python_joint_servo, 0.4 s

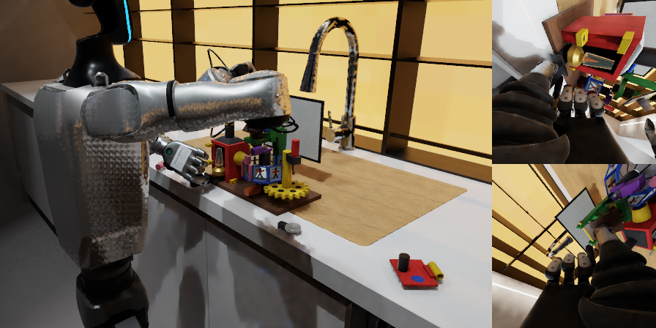R joints -86 -61 82 -42 -52 45 33, 335 -13 212, 69 0 -73, -52 -70 -49, 25, tips -6 -76 142, -4 -116 143, 3 -82 91, 19 -84 92, 32 -91 85. L joints -44 82 -76 -24 97 0 15, 282 97 25, 69 1 -72, 1 -100 0, 14, tips -1 88 136, -1 117 138, 6 89 85, 19 95 85, 32 100 78. Camera -221 -670 378, 60 73 -33, 77 -64 0
right.servo_j([-1.507, -1.073, 1.428, -0.728, -0.905, 0.792, 0.581])
right.gripper.move(0.025)
right.move_thumb(-0.006, -0.076, 0.142)
right.move_index(-0.004, -0.116, 0.143)
right.move_middle(0.003, -0.082, 0.091)
right.move_ring(0.019, -0.084, 0.092)
right.move_little(0.032, -0.091, 0.085)
left.servo_j([-0.776, 1.433, -1.319, -0.424, 1.686, 0.001, 0.268])
left.gripper.move(0.014)
left.move_thumb(-0.001, 0.088, 0.136)
left.move_index(-0.001, 0.117, 0.138)
left.move_middle(0.006, 0.089, 0.085)
left.move_ring(0.019, 0.095, 0.085)
left.move_little(0.032, 0.100, 0.078)

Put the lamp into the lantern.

right.gripper.move(0.028)
right.move_index(-0.004, -0.115, 0.143)
left.servo_j([-0.799, 1.393, -1.313, -0.365, 1.684, -0.013, 0.286])
left.gripper.move(0.000)
left.move_ring(0.019, 0.095, 0.084)
